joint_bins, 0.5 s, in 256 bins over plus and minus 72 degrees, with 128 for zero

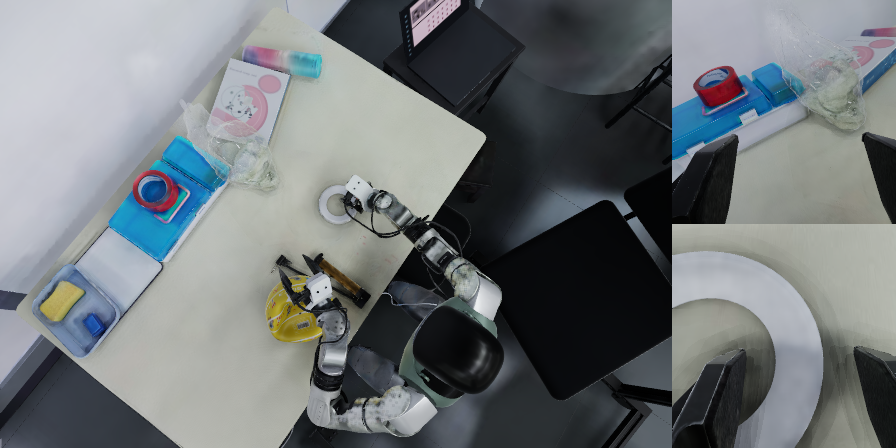R joints -38 -22 -10 34 3 36 15, 402 -250 12, 75 -2 -66, 3 -100 7, 51. L joints -49 40 -32 -32 -55 48 40, 366 26 247, 93 -34 -13, -36 -89 -28, 59. Camera 194 104 1284, 14 -20 -97, -82 -58 0

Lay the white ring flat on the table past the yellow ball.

126 127 127 131 128 125 129 159 128 128 128 128 128 128 128 182
